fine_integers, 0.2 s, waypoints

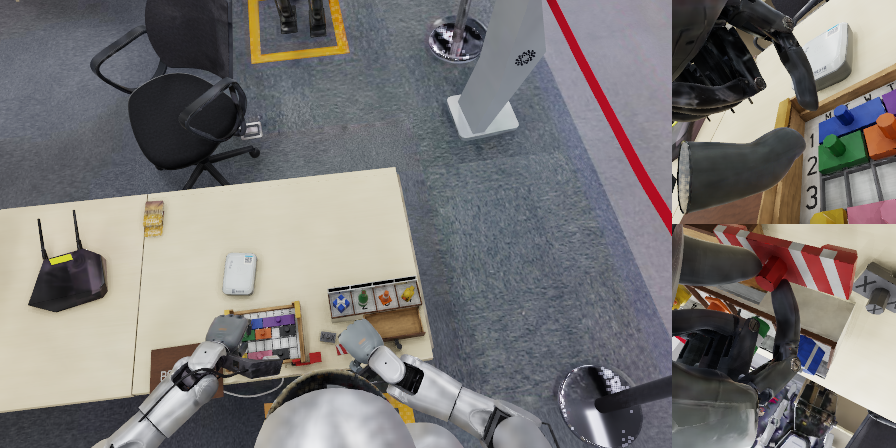R 327 -48 61, 14 -16 -98, 57 82 -6, 11, tips -37 153 33, -9 160 82, -19 120 31, -40 123 35, -59 115 34. L 355 221 85, 6 3 -100, -97 25 -5, 20, tips 44 -120 84, 40 -148 118, 16 -111 61, -1 -116 67, -23 -112 66. Camera 35 -6 1305, 46 -1 -89, -6 -100 -2
32738,-4778,6055,8774,28219,-1720,1053,-3663,15293,3325,-946,16026,8190,-1919,12035,3054,-3973,12304,3526,-5890,11513,3435,35476,22104,8452,-18784,24344,-155,1968,4449,-12014,8357,4013,-14753,11821,1615,-11072,6068,-134,-11558,6707,-2262,-11226,6590

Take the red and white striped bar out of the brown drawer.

32153,-2962,4266,8814,28140,-1638,636,-3683,15286,3325,-950,16045,8196,-1919,12035,3055,-3973,12304,3526,-5890,11513,3435,35523,22073,8392,-18654,24383,-125,2410,4454,-12031,8285,4007,-14653,11789,1613,-11077,6055,-134,-11558,6706,-2262,-11226,6590
